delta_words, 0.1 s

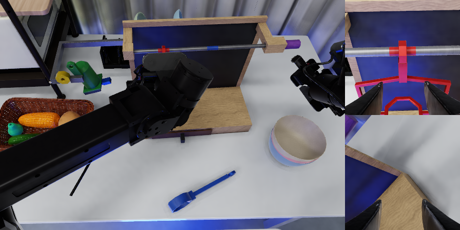R 320 431 382, -3 67 74, 71 54 -46, 36. L -6 406 400, -8 34 94, 100 0 9, 38. Camera 699, 2 84 55, 100 -3 0

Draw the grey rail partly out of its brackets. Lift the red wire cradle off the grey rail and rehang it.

R up 14 away 17 tipaway 3 cw 6 tipleft 9 open 1 L right 0 close 1
